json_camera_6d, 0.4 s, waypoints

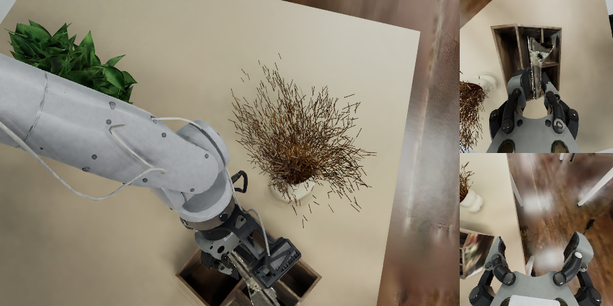R 336 289 651, 38 -39 84, 87 45 -19, 121. L 15 182 739, 30 69 66, -72 62 -31, 18. Camera 905, 0 -44 -90
{"right": {"position": [0.336, 0.289, 0.651], "rotation": [0.297, -0.805, -0.513, 0.874, 0.445, -0.192], "gripper": 0.121}, "left": {"position": [0.015, 0.182, 0.739], "rotation": [0.625, 0.382, -0.680, -0.720, 0.620, -0.313], "gripper": 0.018}}

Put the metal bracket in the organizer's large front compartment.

{"right": {"position": [0.336, 0.289, 0.651], "rotation": [0.297, -0.805, -0.513, 0.874, 0.445, -0.192], "gripper": 0.121}, "left": {"position": [-0.006, 0.127, 0.672], "rotation": [0.623, 0.381, -0.683, -0.717, 0.628, -0.303], "gripper": 0.000}}
